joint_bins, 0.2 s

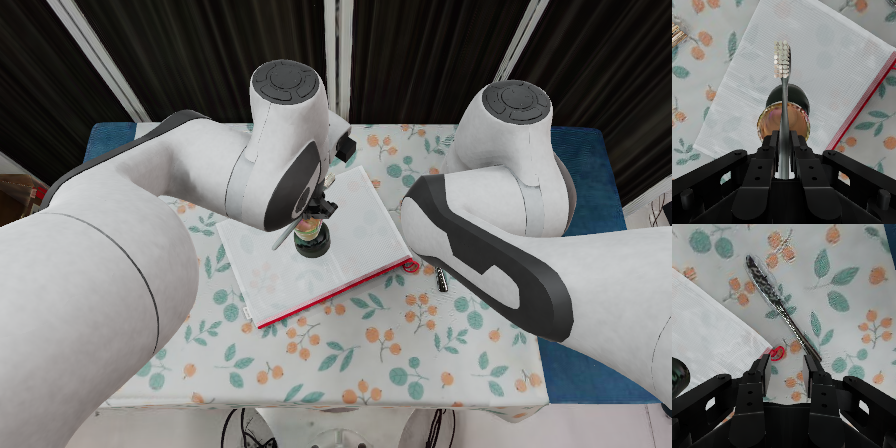R joints 14 3 -3 -135 0 137 -7, 495 -151 167, 0 -1 -100, -44 -90 1, 30. L joints 12 7 -29 -129 6 135 -30, 511 93 177, 1 1 -100, -58 -81 -1, 9. Camera 200 31 873, 38 1 -93, 2 -100 0

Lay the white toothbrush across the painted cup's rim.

128 128 128 128 128 128 128 89 128 129 128 128 129 129 127 0
